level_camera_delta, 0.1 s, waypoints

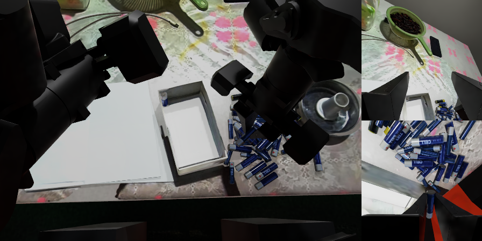R 124 438 136, -10 97 -20, 67 -8 -74, 7. L -85 290 208, 27 49 83, 86 -51 2, 54. Camera 545, 0 94 33, 100 0 0

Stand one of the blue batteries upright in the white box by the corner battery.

R498459539491501524495 L570542467494507455495
